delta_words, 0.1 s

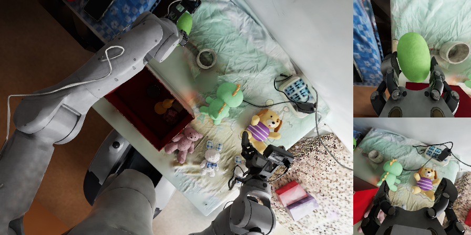R 288 614 -181, 31 58 75, 92 1 -38, 121. L 12 719 179, 25 92 30, 76 1 -65, 75. Camera 810, 1 98 -18, 100 -1 0

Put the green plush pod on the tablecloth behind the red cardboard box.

L right 5 down 34 away 5 tipaway 0 close 41
